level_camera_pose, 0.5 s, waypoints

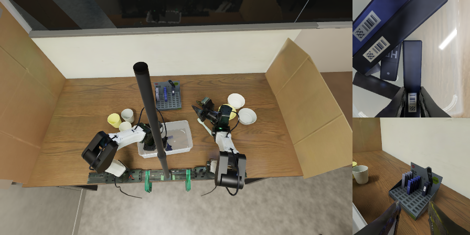R 107 773 504, -73 10 67, 66 -11 74, 33. L -145 982 333, 9 100 1, -9 2 -100, 17. Camera 1007, 0 88 48, 100 0 0
R527693376427510567566489574033 L464746333509600501491502400017

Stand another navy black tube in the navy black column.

L463734331507600494501494400013
